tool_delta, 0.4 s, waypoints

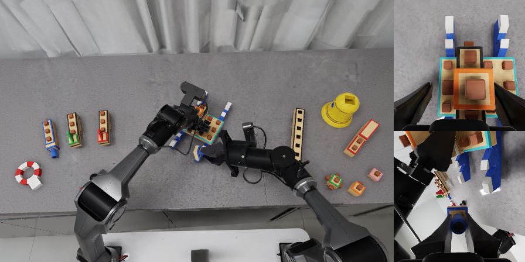R 12 761 285, -85 45 26, 28 82 -51, 16. L -28 823 428, 23 87 44, 87 2 -49, 81. Camera 888, -2 91 42, 100 2 0

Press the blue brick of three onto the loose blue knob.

R500500500500500500484 L501501433499502499501
